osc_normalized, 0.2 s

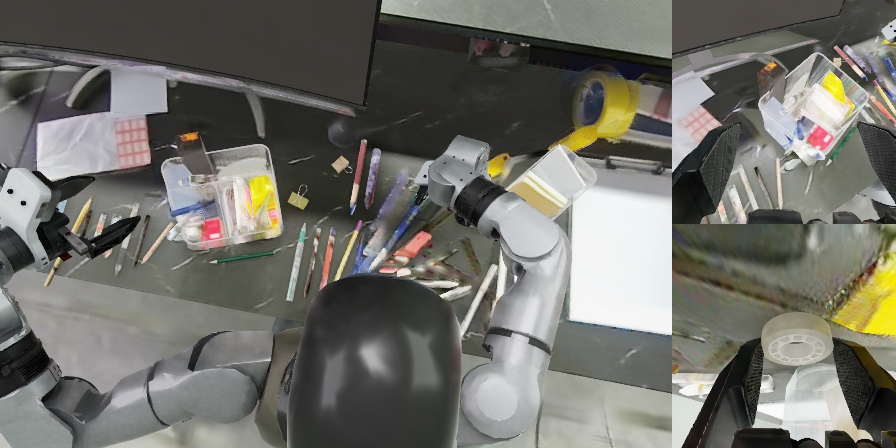R 293 -163 13, -14 -35 -93, 94 -33 -1, 45. L 160 347 221, 71 -41 -57, -47 -88 6, 82. Camera 64 39 748, 22 4 -98, 18 -98 0

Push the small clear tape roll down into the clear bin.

[-0.019, 0.017, 0.000, 0.000, 0.000, 0.000, 1.00, 0.000, 0.000, 0.000, 0.000, 0.000, 0.000, -1.00]
